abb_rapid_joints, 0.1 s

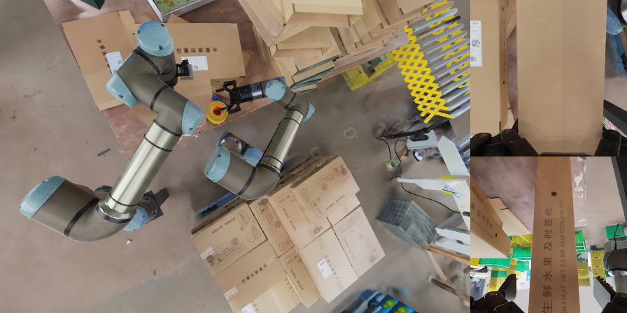R joints 32 -112 122 -45 -47 -153, 333 -263 600, 26 87 -42, -96 28 0, 88. L joints 31 -81 61 -71 -90 -132, 389 -65 750, 0 0 -100, -96 28 1, 74. Camera 79 -13 1509, -3 -22 -97, -43 -88 21
T_ROB_R: MoveAbsJ [32.3,-112.4,122.0,-45.2,-46.8,-153.2], vmax, fine, tool0;
T_ROB_R: g_MoveTo 87.6;
T_ROB_L: MoveAbsJ [30.8,-80.7,61.0,-70.7,-90.1,-132.1], vmax, fine, tool0;
T_ROB_L: g_MoveTo 74.1;

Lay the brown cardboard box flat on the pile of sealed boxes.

T_ROB_R: MoveAbsJ [32.3,-112.4,122.0,-45.2,-46.9,-153.2], vmax, fine, tool0;
T_ROB_R: g_MoveTo 87.3;
T_ROB_L: MoveAbsJ [30.7,-80.6,60.7,-70.8,-90.0,-132.1], vmax, fine, tool0;
T_ROB_L: g_MoveTo 50.4;
